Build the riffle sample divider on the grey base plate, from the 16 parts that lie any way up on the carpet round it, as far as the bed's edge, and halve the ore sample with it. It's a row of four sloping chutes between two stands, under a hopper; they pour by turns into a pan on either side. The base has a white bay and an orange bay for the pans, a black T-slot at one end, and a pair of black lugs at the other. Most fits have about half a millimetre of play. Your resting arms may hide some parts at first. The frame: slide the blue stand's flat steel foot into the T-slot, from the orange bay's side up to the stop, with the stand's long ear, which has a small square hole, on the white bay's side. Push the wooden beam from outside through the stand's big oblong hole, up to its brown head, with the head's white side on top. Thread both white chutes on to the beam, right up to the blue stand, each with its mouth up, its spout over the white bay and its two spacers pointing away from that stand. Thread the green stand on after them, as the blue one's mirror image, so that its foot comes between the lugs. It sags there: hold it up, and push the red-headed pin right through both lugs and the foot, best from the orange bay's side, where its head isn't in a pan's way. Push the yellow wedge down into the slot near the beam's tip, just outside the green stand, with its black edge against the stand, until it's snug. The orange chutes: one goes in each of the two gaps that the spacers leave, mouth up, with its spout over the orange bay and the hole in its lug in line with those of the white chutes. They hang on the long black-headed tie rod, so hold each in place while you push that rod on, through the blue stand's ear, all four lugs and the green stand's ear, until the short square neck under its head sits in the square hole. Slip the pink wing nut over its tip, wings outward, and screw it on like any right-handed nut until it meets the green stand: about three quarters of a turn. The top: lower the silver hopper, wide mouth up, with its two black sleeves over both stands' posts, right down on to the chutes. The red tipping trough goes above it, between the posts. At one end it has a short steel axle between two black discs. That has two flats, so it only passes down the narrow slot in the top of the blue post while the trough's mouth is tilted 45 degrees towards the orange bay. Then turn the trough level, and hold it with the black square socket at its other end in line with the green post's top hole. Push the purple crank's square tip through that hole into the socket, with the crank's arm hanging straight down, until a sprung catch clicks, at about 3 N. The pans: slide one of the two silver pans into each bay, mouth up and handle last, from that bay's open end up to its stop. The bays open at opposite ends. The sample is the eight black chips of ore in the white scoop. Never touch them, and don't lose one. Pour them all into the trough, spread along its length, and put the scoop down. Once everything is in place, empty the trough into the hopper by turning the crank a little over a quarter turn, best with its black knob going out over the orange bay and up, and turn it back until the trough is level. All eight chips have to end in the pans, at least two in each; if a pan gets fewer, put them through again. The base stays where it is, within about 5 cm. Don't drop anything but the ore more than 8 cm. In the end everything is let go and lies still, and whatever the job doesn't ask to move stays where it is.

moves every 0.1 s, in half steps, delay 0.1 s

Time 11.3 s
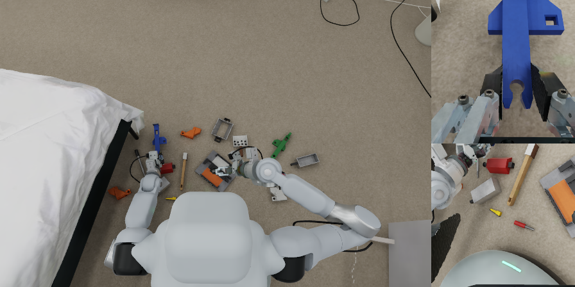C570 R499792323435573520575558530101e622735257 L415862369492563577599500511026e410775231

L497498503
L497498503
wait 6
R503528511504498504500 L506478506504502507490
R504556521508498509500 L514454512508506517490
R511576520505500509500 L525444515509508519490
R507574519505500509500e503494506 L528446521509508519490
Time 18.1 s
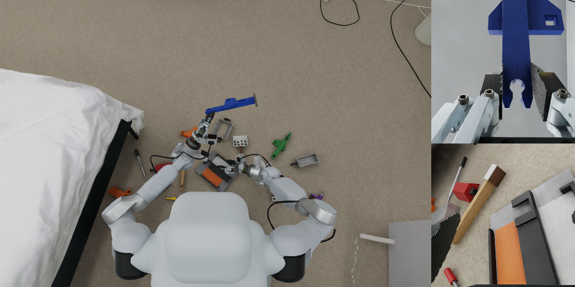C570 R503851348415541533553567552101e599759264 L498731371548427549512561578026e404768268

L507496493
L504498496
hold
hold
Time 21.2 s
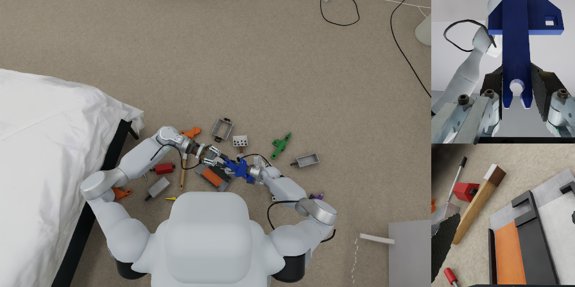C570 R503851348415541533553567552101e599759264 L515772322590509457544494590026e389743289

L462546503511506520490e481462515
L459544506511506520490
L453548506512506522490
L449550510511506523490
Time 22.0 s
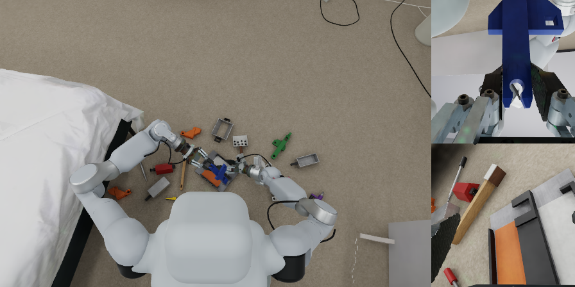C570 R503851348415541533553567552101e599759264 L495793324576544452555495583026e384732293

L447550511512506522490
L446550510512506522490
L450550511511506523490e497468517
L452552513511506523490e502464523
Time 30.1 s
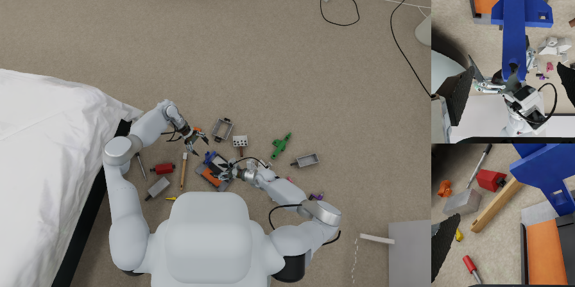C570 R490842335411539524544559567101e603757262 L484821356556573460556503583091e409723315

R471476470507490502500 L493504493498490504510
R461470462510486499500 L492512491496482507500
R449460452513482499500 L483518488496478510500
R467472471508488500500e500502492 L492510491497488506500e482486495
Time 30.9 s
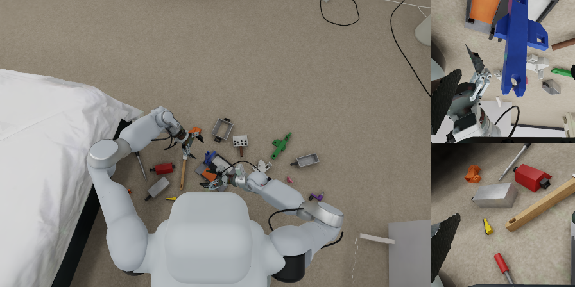C570 R476832320408538512531549581101e604756262 L480825355558577472532510594101e398719311

R470474471507488502500 L496508490496488504500
R463470464510484499500 L490514493496480507500
R450460453513482499500 L485518490497478508500
R467472471508490500500 L493512487497488506500
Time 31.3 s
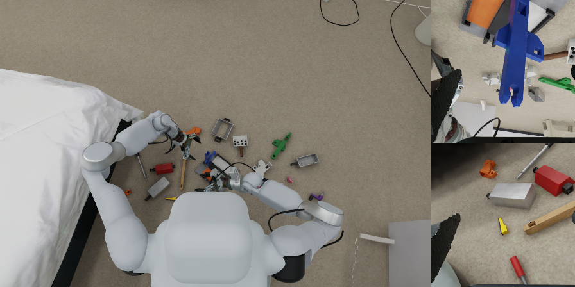C570 R470828313408539506524544587101e604755262 L478828355557579479519513597101e394719309

R468472469507490502500 L496510487496488504500
R463470461510486499500 L492514494496480507500
R449460452511482500500 L486518491494478508500
R467472471507490502500e492508500 L496508490497488503500
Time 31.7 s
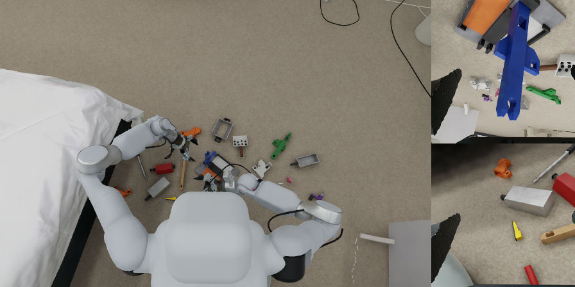C570 R463822306408539499516538591101e603756264 L476830354556581484505516599101e390719306

R470474471507490502500e492508500 L497508491498488504500
R463470461510486499500 L490512496496480507500
R448458451511482500500 L492514491496478507500
R467470471507488502500 L496510493498488504500
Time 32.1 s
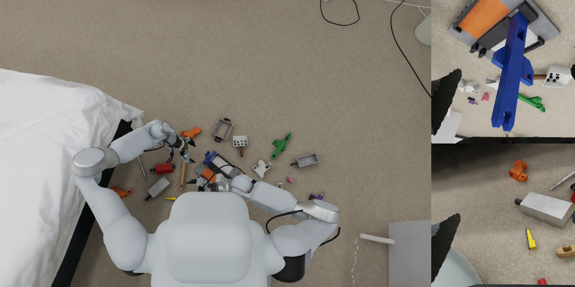C570 R455817299409540494507532594101e601757265 L474833354554584490491518598101e387719303

R470474471507490502500 L497508491497488503500
R463472461510486499500 L492512497496480507500
R449458449511482500500 L487516493496476507500
R468470472508490500500 L497508491497486503500
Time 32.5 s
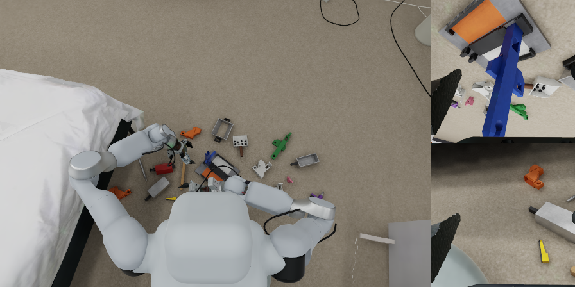C570 R448812291410541488499526596101e598758268 L472835353551586495478519596101e385720301

R471472472508490500500 L496508490497488506500
R463472461510484499500 L493512496497480508500
R450458451511482500500e466516516 L492514491496478507500
R470472471507490502500e480512505 L497508491497488503500
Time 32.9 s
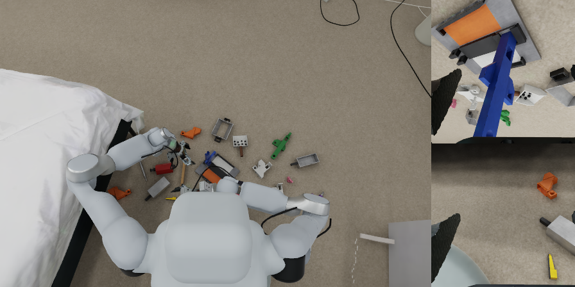C570 R441807285412543482490520598101e594760272 L470838352547588499464520591101e383721299

R470470471506490503500 L497508494497488503500
R463472461510486499500 L492512497497480506500
R452458449511482500500 L487516493496476507500
R471472470507488502500 L496510493497486503500
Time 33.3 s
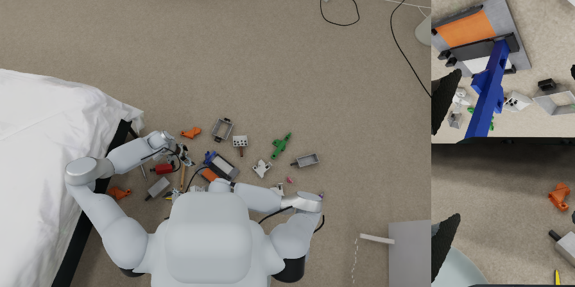C570 R434802277413544477481514597101e588762275 L467840352543590504451520585101e382722297

R472476471508488500500 L497508494498488504500e500494503
R463472461511486497500 L490512496497480508500e500494503
R452458449511482500500 L488516490496478510500
R471472470507488502500 L496510490496488504500
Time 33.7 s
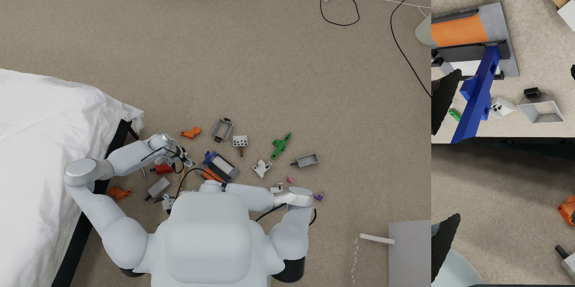C570 R427796270416547472472508596101e581763281 L465843352537592508440518578101e381723296

R472476471508490500500 L496510493497488503500
R464474462510486499500 L492512497497480506500e503494506
R452458449511482500500e438484556 L490518490496476507500e504492510
R472476471508488500500e465480547 L485520490496474510500
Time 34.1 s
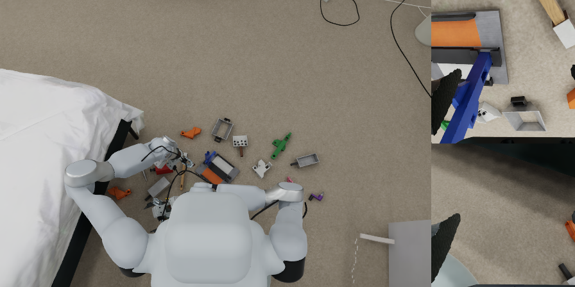C570 R420791263419549467464503593101e573762286 L463845351533594510429517568101e381724295

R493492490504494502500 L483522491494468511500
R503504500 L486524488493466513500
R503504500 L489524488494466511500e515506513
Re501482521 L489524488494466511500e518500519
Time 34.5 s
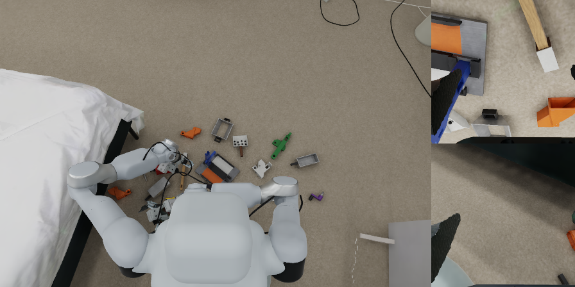C570 R419790262420549466462501592101e569760291 L460850349521597513412513546101e383727295

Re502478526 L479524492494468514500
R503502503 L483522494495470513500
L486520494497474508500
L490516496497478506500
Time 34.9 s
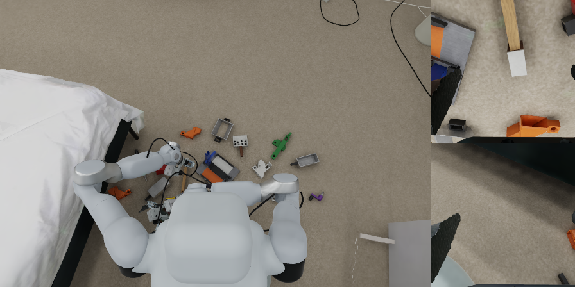C570 R419790262420549466461501592101e570758294 L456854348510599513404506526101e386728297

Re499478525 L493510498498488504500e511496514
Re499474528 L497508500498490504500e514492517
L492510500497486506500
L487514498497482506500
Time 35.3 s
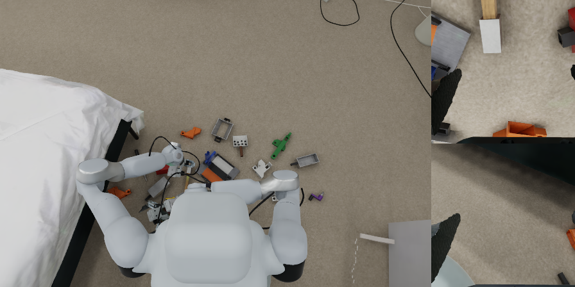C570 R419790262420549466462501592101e570756296 L454856347505599512401503516101e388729299

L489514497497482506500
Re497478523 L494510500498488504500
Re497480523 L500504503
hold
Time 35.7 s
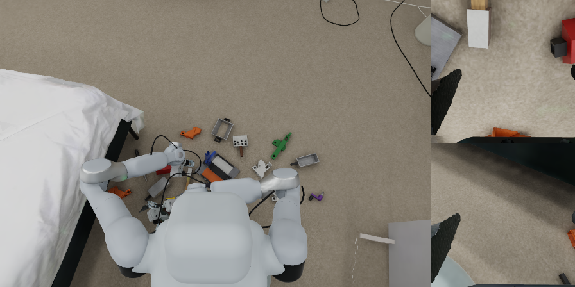C570 R419790262420549466462501592101e569754298 L453858347501599511400500508101e389731299

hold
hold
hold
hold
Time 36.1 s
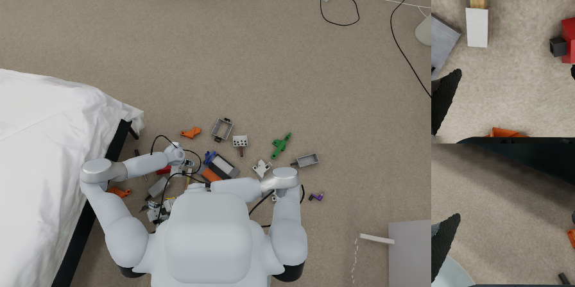C570 R419790262420549466462501592101e569754298 L453858347501599511400500507101e389731299

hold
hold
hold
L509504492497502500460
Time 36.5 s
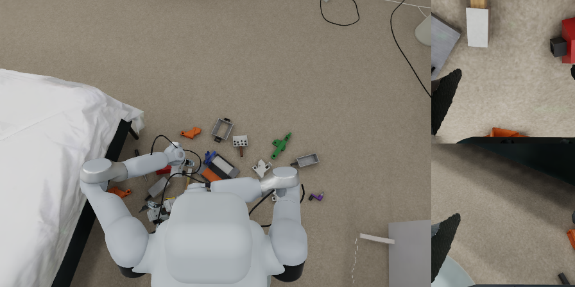C570 R419790262420549466462501592101e569753299 L453858347501599511400500507101e390731300

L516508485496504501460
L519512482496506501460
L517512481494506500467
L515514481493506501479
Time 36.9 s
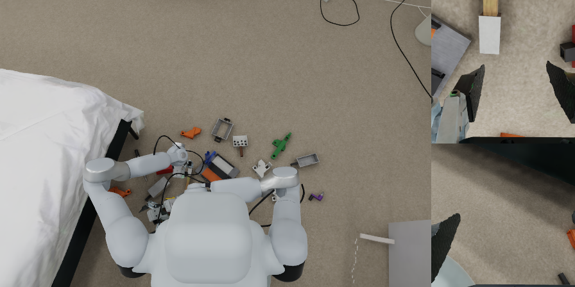C570 R419790262420549466462501592101e569753299 L457859344501600508401500510051e392733301

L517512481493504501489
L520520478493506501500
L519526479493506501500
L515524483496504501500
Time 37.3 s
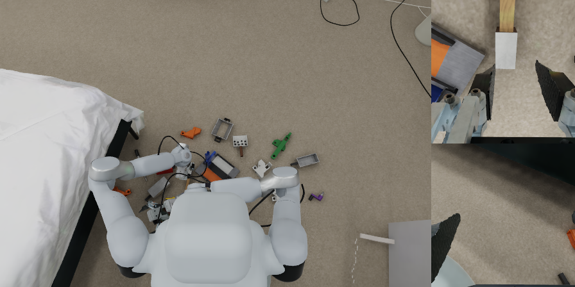C570 R419790262420549466462501592101e569753299 L461863341501600504401500514040e396734302

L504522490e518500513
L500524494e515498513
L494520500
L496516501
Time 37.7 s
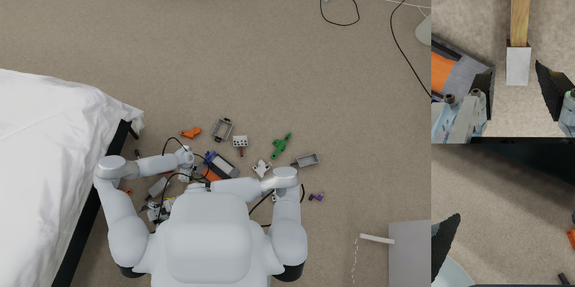C570 R419790262420549466462501592101e569753299 L462867340501600503401500514040e399736304

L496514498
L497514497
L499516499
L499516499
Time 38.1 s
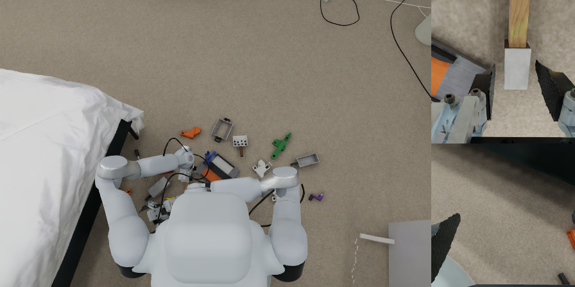C570 R419790262420549466462501592101e569753299 L462869340501600503401500514040e400736304

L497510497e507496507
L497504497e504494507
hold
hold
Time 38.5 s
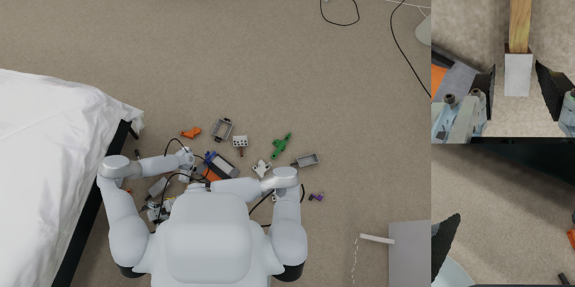C570 R419790262420549466462501592101e569753299 L462871340501600503401500514040e401737305

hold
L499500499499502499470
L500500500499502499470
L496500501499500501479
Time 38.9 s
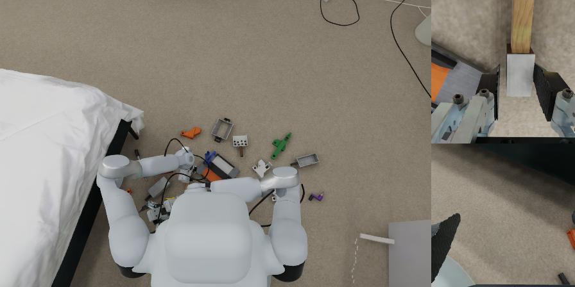C570 R419790262420549466462501592101e569753299 L463871339501600502401501515022e401736305

L497500500499500501489
L497500500500500500489
L499500501500500500489
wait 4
L500484500
L500466500
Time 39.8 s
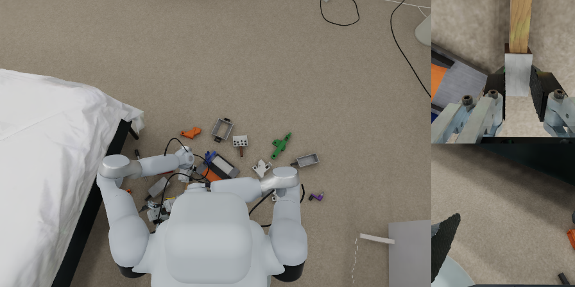C570 R419790262420549466462501592101e569753299 L462870339500600502401500515022e400735305

L503444500
L508432500
L511454503
L510482502
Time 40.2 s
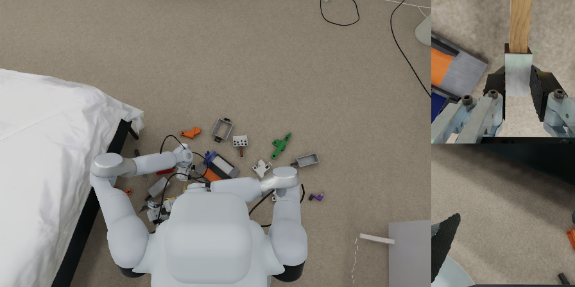C570 R419790262420549466462501592101e570753299 L461860340500600502401500514022e397731305

L506498497
L504498499
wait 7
R525486509 L490502512500490500490
R550472518 L478502526500480500490
R562466527 L468502536501476501490
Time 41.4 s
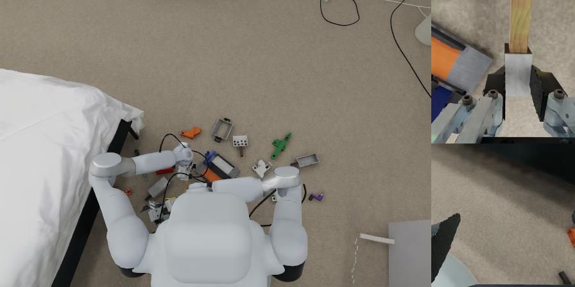C570 R424788263420549466461501592101e573751299 L461860341501600501400501508022e396731305

R538476517 L475502526501484501490
R538476517e539462512 L478502523500486500490
R552470520e552450511 L475502529500480500490
R563470529 L468502539501474501490
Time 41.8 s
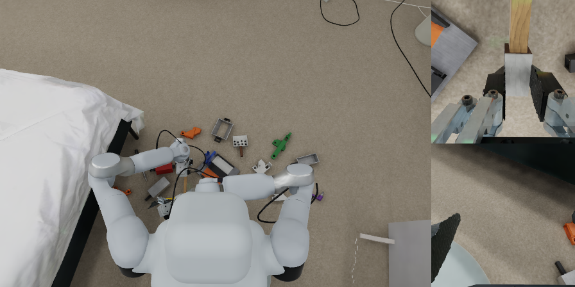C570 R434782267420549466462501592101e583744300 L456860347501600501400501496022e396731304

R541480514 L478502526501484501490
R538478519 L477502525500484500490
R550474527501502499500 L474502528500480500490
R560472540e560444490 L465502539501476501490
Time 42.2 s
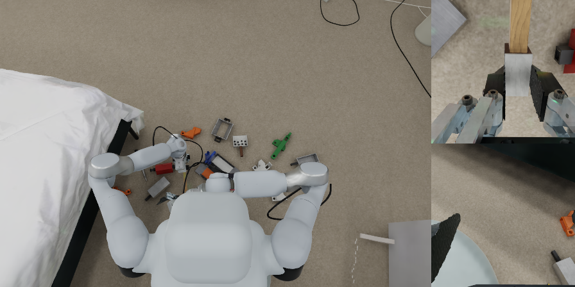C570 R443778271420550466462501592101e593737299 L452860352501600501402501482022e396731304

R538480522e537456498 L477502525501484501490
R537490528504500499500 L477502525500484503490
R551488534 L477504528499478501490
R560486548504502496500 L468502539500476500490
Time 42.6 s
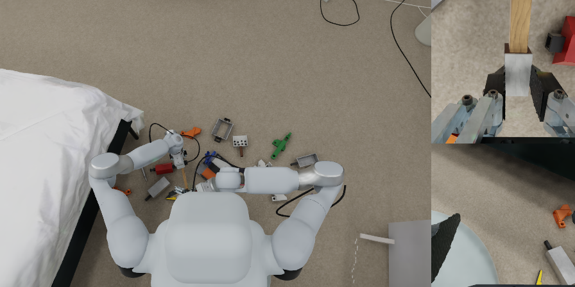C570 R453774277420550467462500592101e602729297 L448860357500600501405500469022e396732304

R536490535 L475502526500484500490
R532492536504502499500 L477502525501484501490
R543494545504500499500 L477502528500480500490
R551496562506502497500 L471502536500476500490
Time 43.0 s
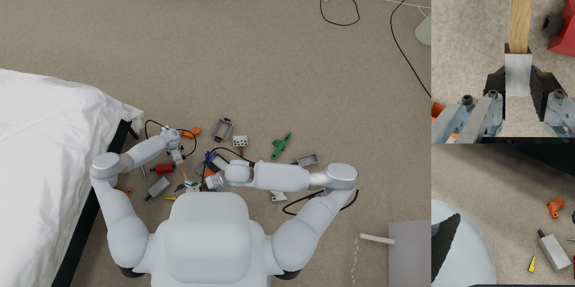C570 R461772283421552468462499592101e609722293 L444860362501600500410501457022e397733304

R533500546504504496500 L475502526501484501490
R533502546504504496500 L477502525501484501490
R541502552506502497500 L474502528500480500490
R548504571509504495500 L468502536501476501490
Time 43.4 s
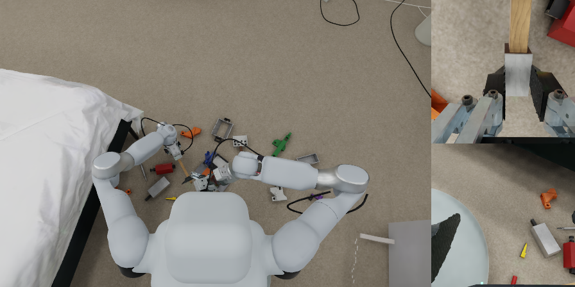C570 R469772292422555470462497593101e613718290 L440861367501600500416501446022e399734305

R531504548506504497500 L477502525500484503490
R531506548507504496500e512500483 L481502524499484501490
R540514553509502495500e512498483 L479502531500478500490
R545516568510504493500 L471500539501476501490
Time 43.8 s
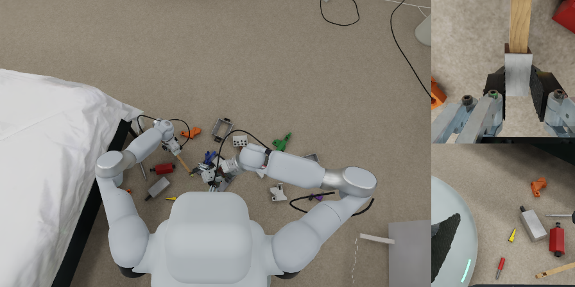C570 R476773302423558474463492593101e616715287 L436861373500600500424500435022e402735306

R530512546506504494500 L477502525501484501490
R526518545510506493500 L499500531500486500490
R528532550517504489500 L517498541500484500490
R535540560519506488500 L525494553500482500490
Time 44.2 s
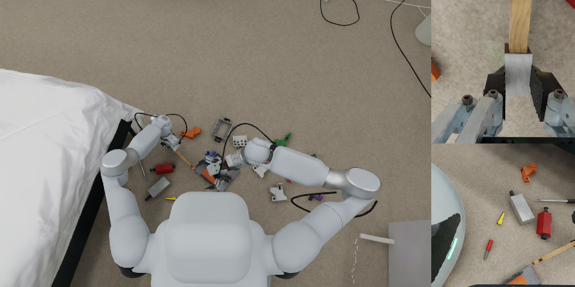C570 R482777312426565481465486593101e618714286 L437861379500600500432500427022e407736308

R522526537510504493500 L506494536501488501490
R515532530512504492500 L516494529501494501490
R513546534519504488500 L539496529
R513552534520506486500 L567492536
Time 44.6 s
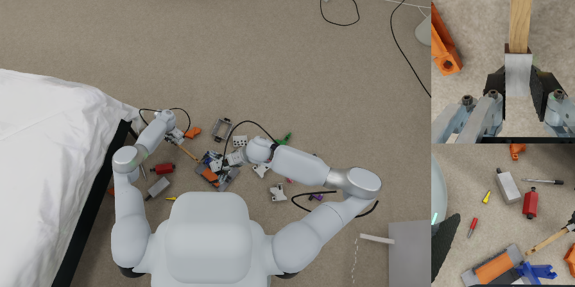C570 R486785320430571491466478591101e617714286 L443860385500600500436500424022e417737312

R506560530522506485500e491524503 L535492522
R501568521522504485500e486534505 L496496510
R494552508516504491500 L482500504
R496554510517504489500 L491500503
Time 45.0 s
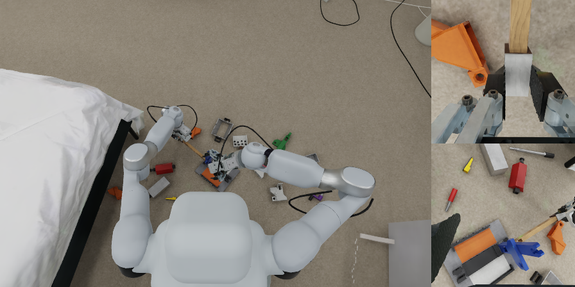C570 R486796326438578506467467588101e615718288 L448859388500600500436500423022e424738314

R494566511522504485500 L497500503
R493558501516504488500 L497500503
R492558500516504488500
R491568511522506485500
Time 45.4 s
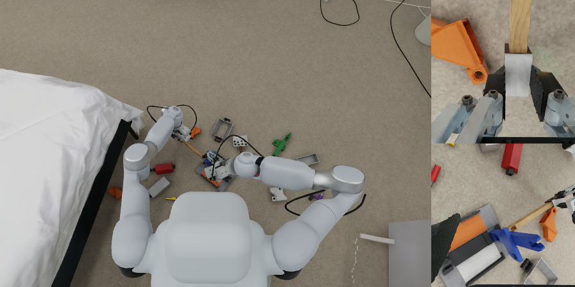C570 R485807331446581521467456583101e610723291 L447859388500600500436500423022e424738314

R491560503516504488500
R496564504517504486500
R495570515524506485500
R494564503516504488500e469570482
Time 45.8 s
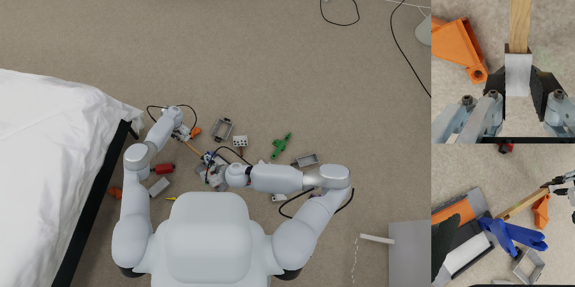C570 R483819334455581537465445576101e603734291 L447859388500600500436500423022e424738314

R497564503515504486500e473642402
R495564513519508488500e464654372
R497566506514510489500e456620393
R503546497503508494500
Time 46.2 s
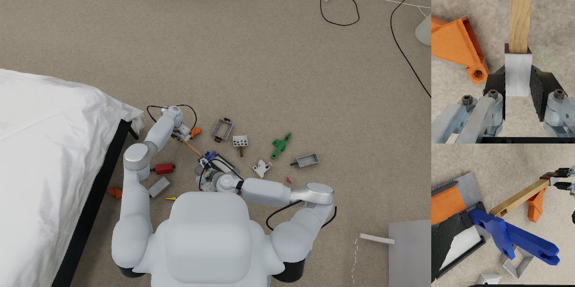C570 R481830335463579549460439569101e597753279 L447859388500600500436500423022e424738314

R503532506504506496500
R501530510510504493500
R501534501507504493500e476538460
R503530500506504494500e478532460
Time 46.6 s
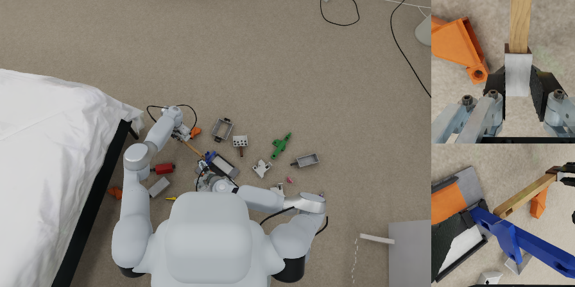C570 R481835337467577554460436566101e592761272 L447859388500600500436500423022e424738314

R503526503504504496500
R503524500503502497500
R504520504504502496500e483524464
R504522502503502494500e479528454
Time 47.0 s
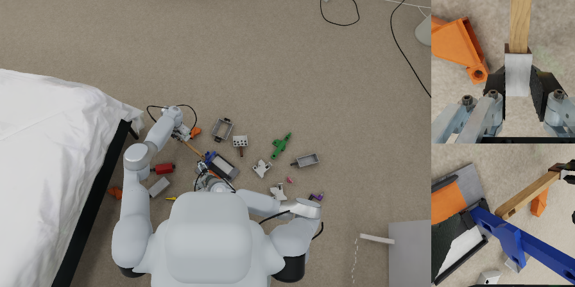C570 R481838338469575558459434563101e588766267 L447859388500600500436500423022e424738314

R503524497502504496500
R506516500
R504510499e494510476
R504506499e496510476
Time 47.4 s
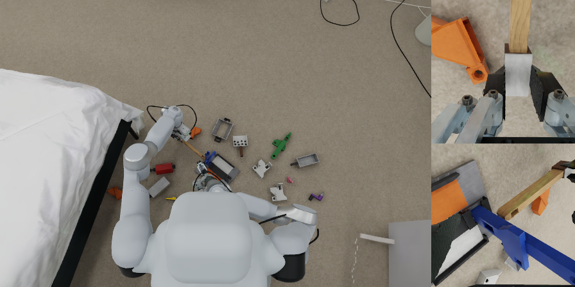C570 R480840338471575560458434562101e586769262 L447859388500600500436500423022e424738314

R506506497
R507504499
R506506497
R504504499
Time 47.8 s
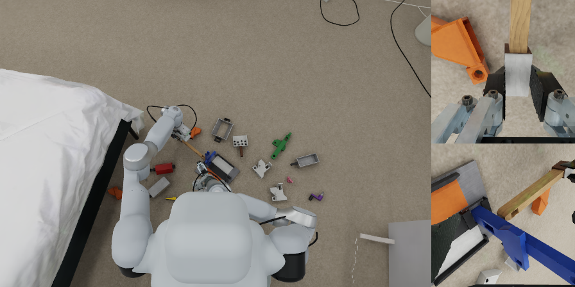C570 R480841338471575560459434563101e585770260 L447859388500600500436500423022e424738314

R504504499
hold
hold
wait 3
R510496502505494514460
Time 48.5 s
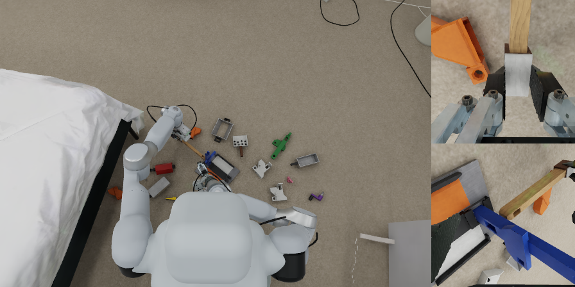C570 R481841338471575559459434563101e587769257 L447859388500600500436500423022e424738314

R521490502509488530460
R538494500509490533460e560480424
R531488501510490531460e548480435
R531492501510490531460
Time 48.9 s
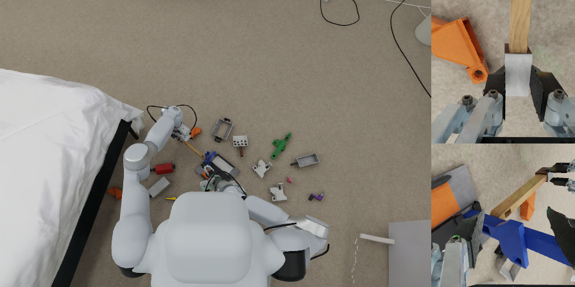C570 R484838338449561561470421554049e596765249 L447859388500600500436500423022e424738314

R537494504509488530460
R538498502509488530467
R535496505510490531480
R535502505509490530495
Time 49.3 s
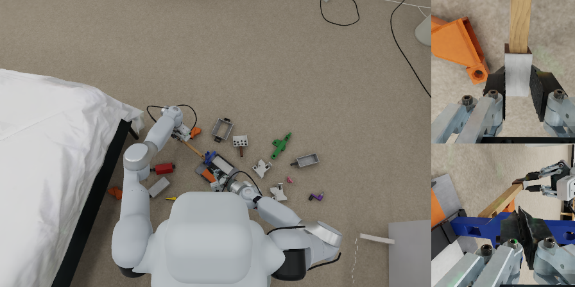C570 R489835338430541559486412545000e602762244 L447859388500600500436500423022e424738314

R537504507509488530500
R530528526509490527500
R524550543508492523500
R510542531504496513500
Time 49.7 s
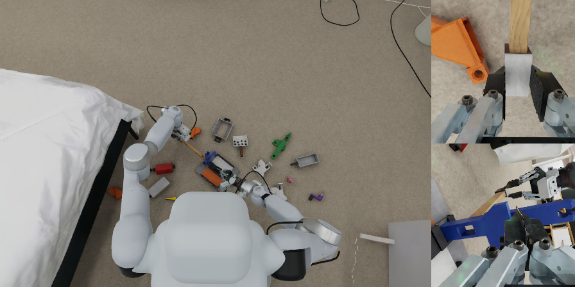C570 R493838342418520554503408538000e600763247 L447859388500600500436500423022e424738314

R508540526
R497530523
R491526522
R494522520
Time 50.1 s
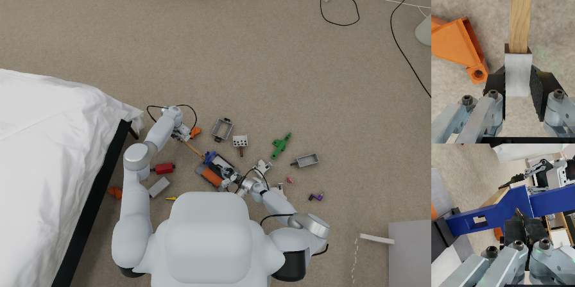C570 R494845346418519554504408538000e593767252 L447859388500600500436500423022e424738314

R495518515
R495514513
R497512511
R494510511
